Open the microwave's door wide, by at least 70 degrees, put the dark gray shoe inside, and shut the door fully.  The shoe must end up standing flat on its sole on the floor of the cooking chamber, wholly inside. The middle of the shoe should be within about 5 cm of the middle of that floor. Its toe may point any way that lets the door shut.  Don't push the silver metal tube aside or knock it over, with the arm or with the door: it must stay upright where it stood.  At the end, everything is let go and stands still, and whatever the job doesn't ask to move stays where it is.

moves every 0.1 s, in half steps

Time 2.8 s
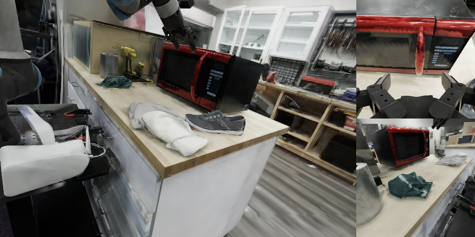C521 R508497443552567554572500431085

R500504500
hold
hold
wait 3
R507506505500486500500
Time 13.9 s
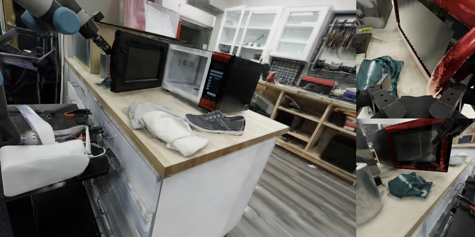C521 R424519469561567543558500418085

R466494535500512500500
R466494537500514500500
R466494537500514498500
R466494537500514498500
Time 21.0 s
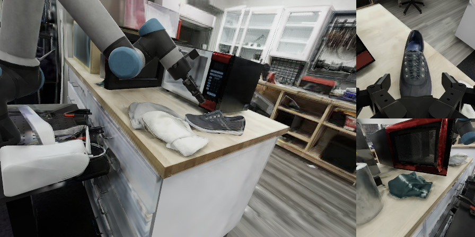C521 R530536405574567501501500400085

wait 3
R508506501
R518512502
R527520503
R534524502
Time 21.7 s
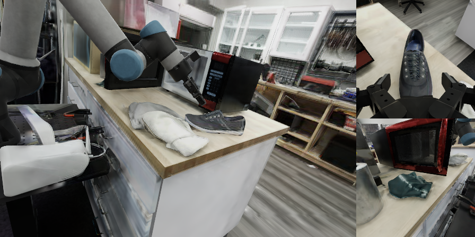C521 R532538406574567501501500400085

R538526501
R540528501
R540528501500498498500
R538526501
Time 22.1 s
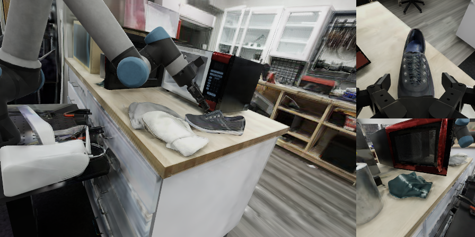C521 R536542406574567501502500400085

R538528501
R538528501
R540528501
R540528501
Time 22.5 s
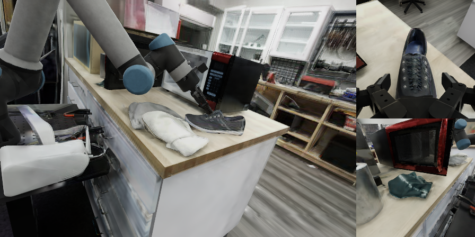C521 R540546406574567502502500400085

R540528501
R540530501
R540530501
R538528501
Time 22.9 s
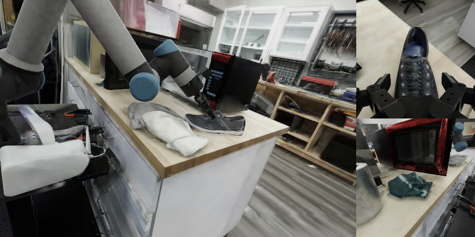C521 R545550406574567502502500400085

R532522500
R524514501
R516508500500500500460
R510502501500500500460
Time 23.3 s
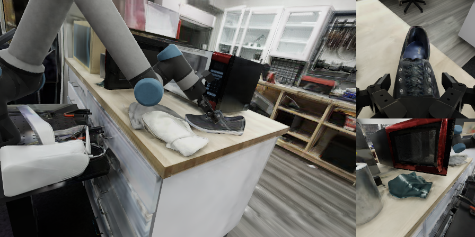C521 R547552406574567502502500400085

R506500499500500500460
R504498499
R504498499500500500460
R504498499500500500460
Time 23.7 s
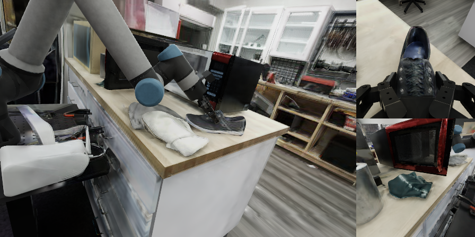C521 R548552406574567502502500400064

R502500500500500500460
R502500500500500500460
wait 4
R493468493
R484438486
R463406464
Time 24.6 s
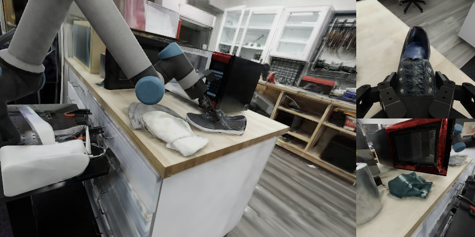C521 R548550406574567502502500400064

R443382447
R425370435
R412364431
R404362430
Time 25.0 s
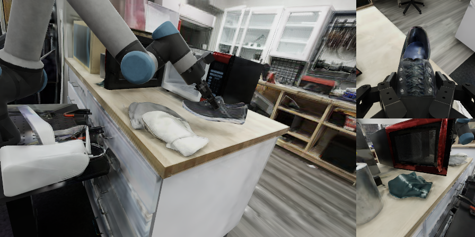C521 R540535398574567502502500400064

R423394448
R419394448
R416392446
R408382442
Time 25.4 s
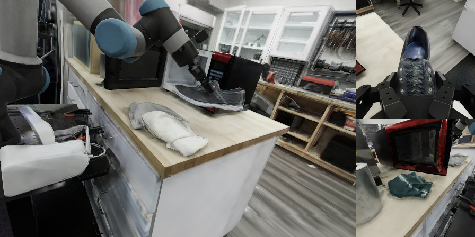C521 R531522392574567502502500400064

R425406453
R445434467
R465460482
R481480492
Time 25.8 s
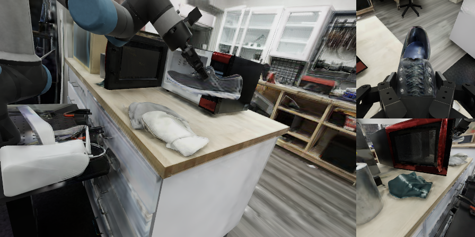C521 R524513387574567502502500400064

R490490497
R494494499
hold
hold
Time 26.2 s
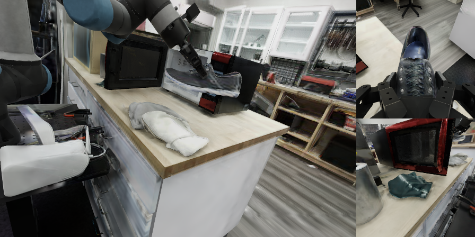C521 R523512386574567502502500400064

hold
R502504502
R502504502
R502504502
R502504502
hold
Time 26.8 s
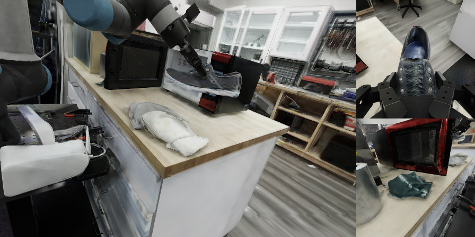C521 R523512386574567502502500400064

hold
hold
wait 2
R495508537500490498490
R473530633503464494490
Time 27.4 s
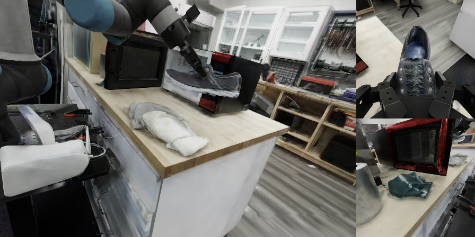C521 R523512388574567503504500400064

R429560757506428485490
R431556741506432487490
R440546691505446489490
R389556746506428485490
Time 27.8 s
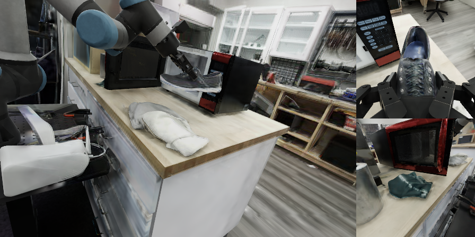C521 R516518414574563523529501404064

R408544690505444489490
R343558761508420483490
R367544703506436487490
R325548723508426485490
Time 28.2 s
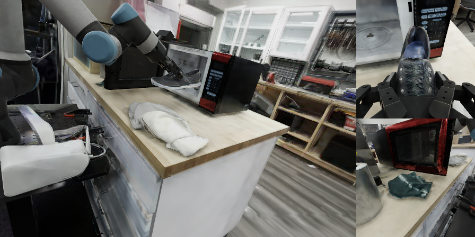C521 R502524441568558545554501416064

R362534661507446489490
R369530640505452489490
R409520591503466494490
R441512556501478496490
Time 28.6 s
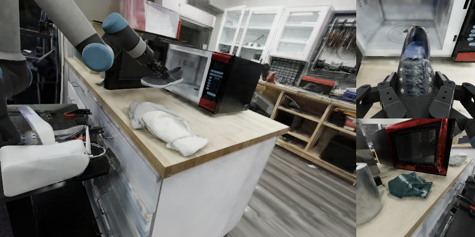C521 R486528459560554559570500429064

R466508531502488498490
R482504514500494498490
R491502507
R496502503
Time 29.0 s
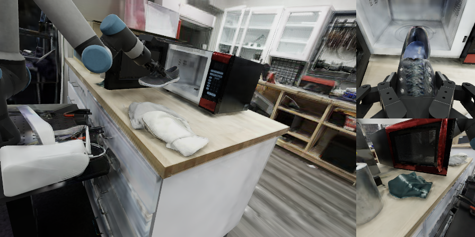C521 R483529462558553562573500432064

hold
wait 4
R509498505
R533494522
R569490547
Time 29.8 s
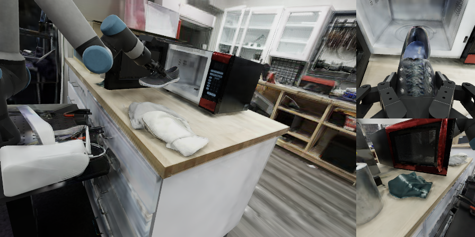C521 R484529462558553562573499432064

R609486580
R646488614
R672492645
R686500669
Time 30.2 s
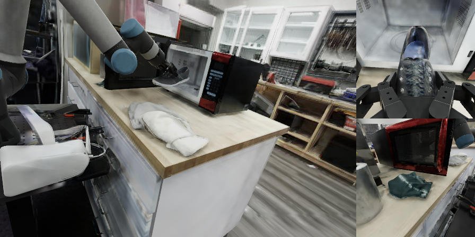C521 R500528474558553562573499432064

R645502638
R641512651
R632520658
R629530669
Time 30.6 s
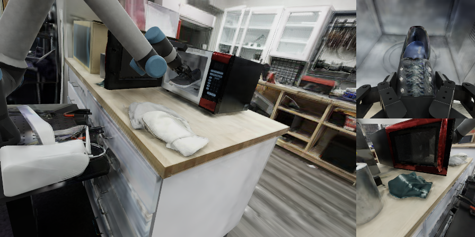C521 R518529492558553562573499432064

R617534668
R596536651
R570530616
R545520579
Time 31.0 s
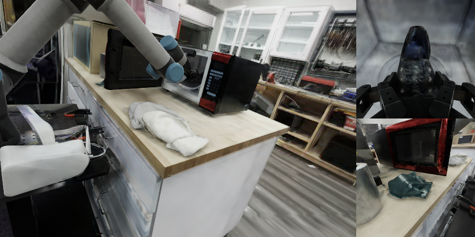C521 R530533510558553562573499432064

R524512547
R513504524
R506500513
R503498506
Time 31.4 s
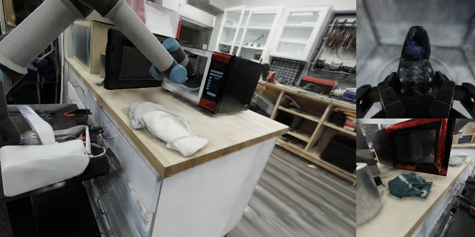C521 R532534514558553562573499432063

R503498504
hold
R505504505
R507508509
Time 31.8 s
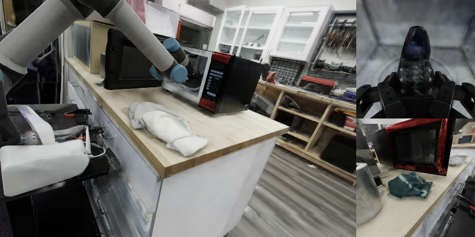C521 R533534515558553562573499432063

R509512511
R512512513
R512514513
R511512511502500502490
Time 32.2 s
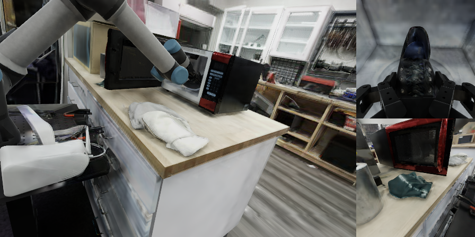C521 R534536516558553562573499432063

R509512509
R507510507
R507510507
R507510507
